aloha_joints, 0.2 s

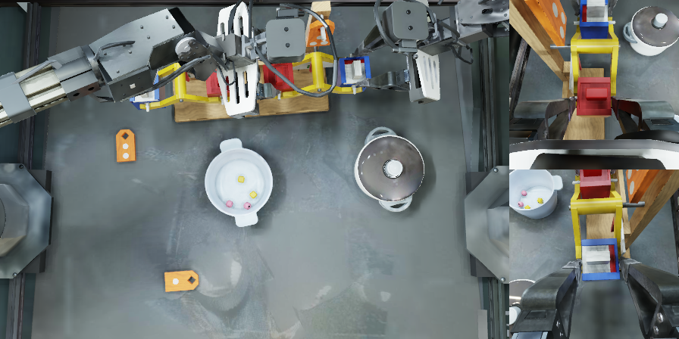R joints -60 -7 34 55 53 -94, 235 -163 168, -6 72 -69, 100 8 -1, 40. L joints 29 18 -4 163 -47 -147, 223 -24 164, 6 -55 -84, -100 -8 -1, 40. Camera -2 -9 857, 12 1 -99, 1 -100 -1
[0.511, 0.315, -0.072, 2.839, -0.827, -2.568, 0.68, -1.043, -0.117, 0.586, 0.952, 0.924, -1.632, 0.67]

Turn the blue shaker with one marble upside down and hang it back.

[0.511, 0.315, -0.072, 2.839, -0.827, -2.568, 0.00, -1.043, -0.117, 0.586, 0.953, 0.923, -1.633, 0.00]
